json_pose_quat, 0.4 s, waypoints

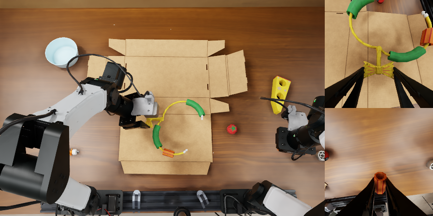R 165 -354 67, -3 -2 -100, -19 -98 3, 21. L 262 79 64, -10 -60 -79, -100 7 7, 61. Camera 65 30 788, 30 0 -95, -1 -100 0
{"right": {"position": [0.165, -0.354, 0.067], "rotation": [0.012, 0.995, -0.096, -0.014], "gripper": 0.021}, "left": {"position": [0.262, 0.079, 0.064], "rotation": [0.257, 0.652, -0.686, 0.196], "gripper": 0.061}}

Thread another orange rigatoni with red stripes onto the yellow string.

{"right": {"position": [0.171, -0.299, 0.080], "rotation": [0.032, 0.995, -0.098, -0.009], "gripper": 0.014}, "left": {"rotation": [0.257, 0.652, -0.686, 0.195], "gripper": 0.050}}
